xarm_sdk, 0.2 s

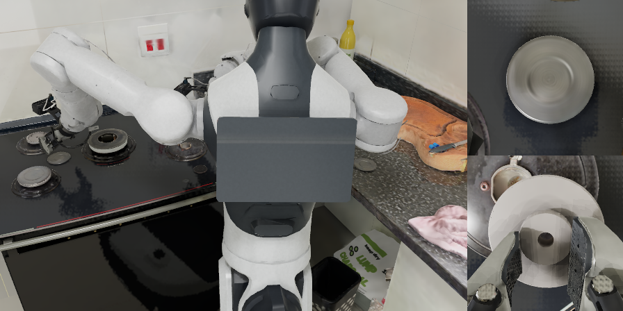R 471 198 62, 14 48 -86, 93 -36 -5, 28. L 409 664 45, 44 56 -70, 76 -65 -3, 87. Camera -937 144 856, 83 -4 -55, -5 -100 0
right.set_servo_cartesian([470.9, 197.6, 62.3, -176.8, -30.0, 67.4])
right.set_gripper_position(199)
left.set_servo_cartesian([408.9, 664.1, 45.4, -177.2, -45.7, 47.7])
left.set_gripper_position(615)

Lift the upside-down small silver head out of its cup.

right.set_servo_cartesian([486.8, 161.0, 68.0, -173.7, -32.5, 64.8])
right.set_gripper_position(0)
left.set_servo_cartesian([409.0, 664.3, 45.4, -177.2, -45.7, 47.7])
left.set_gripper_position(622)
